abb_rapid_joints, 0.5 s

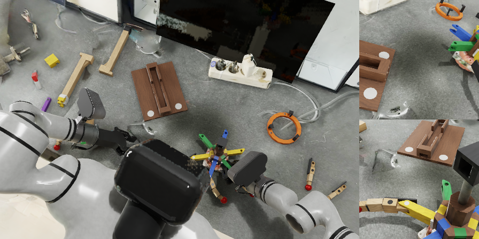R joints 33 79 -158 -98 53 18 -6, 282 -60 53, 24 59 -77, 93 -37 1, 12. L joints 2 -55 159 109 144 -9 153, 190 205 84, 40 -55 -74, -57 -78 27, 36. Camera 2 -65 1013, 32 19 -93, 51 -86 0
T_ROB_R: MoveAbsJ [32.5,78.8,-157.7,-97.9,53.0,17.7,-6.0], vmax, fine, tool0;
T_ROB_R: g_MoveTo 11.9;
T_ROB_L: MoveAbsJ [2.1,-54.5,159.1,109.1,143.5,-9.4,152.7], vmax, fine, tool0;
T_ROB_L: g_MoveTo 35.5;

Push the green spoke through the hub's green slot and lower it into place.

T_ROB_R: g_MoveTo 0.0;
T_ROB_L: MoveAbsJ [4.9,-48.4,163.4,99.6,150.3,-24.6,141.9], vmax, fine, tool0;
T_ROB_L: g_MoveTo 36.3;
